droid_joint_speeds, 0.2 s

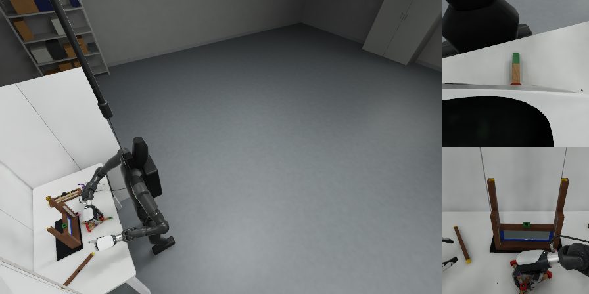R joints -43 -26 56 8 -16 -13 36, 355 22 25, -66 24 -71, 33 94 1, 22, tips -58 131 172, -53 176 166, -41 122 106, -58 127 97, -85 124 93. L joints 11 35 -7 -24 26 7 16, 404 265 171, 65 -61 -44, 69 25 68, 47, tips -5 118 188, -5 186 181, 5 124 115, 24 130 113, 45 130 116. Camera -29 1224 1692, -37 -59 -72, -84 53 0

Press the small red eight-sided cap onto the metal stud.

[0.00, -0.01, 0.00, -0.01, 0.00, 0.02, 0.00, 0.75, 0.000, 0.000, 0.000, 0.000, 0.000, 0.000, 0.000, 0.000, 0.000, 0.000, 0.000, 0.000, 0.000, 0.000, 0.000, 0.00, 0.00, 0.00, 0.00, 0.00, 0.00, 0.00, 0.47, 0.000, 0.000, 0.000, 0.000, 0.000, 0.000, 0.000, 0.000, 0.000, 0.000, 0.000, 0.000, 0.000, 0.000, 0.000]
